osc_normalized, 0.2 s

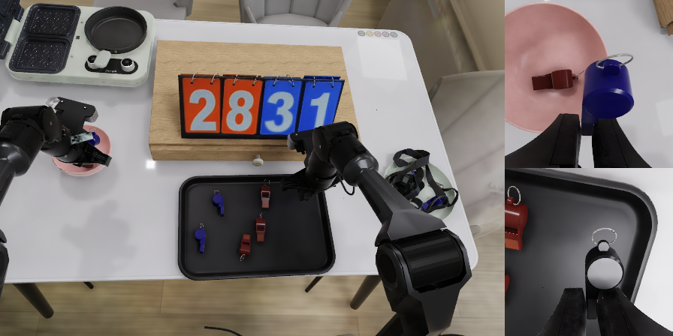R 342 -227 93, 2 -1 -100, 20 -98 2, 6. L 421 248 123, 28 -10 -95, -37 -93 -2, 7. Camera -9 -8 869, 47 -11 -88, -6 -99 10

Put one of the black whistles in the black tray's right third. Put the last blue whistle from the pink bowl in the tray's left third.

[-0.002, 0.066, -0.154, -0.003, 0.028, 0.026, 1.00, 0.000, 0.000, 0.000, 0.000, 0.000, 0.000, 1.00]
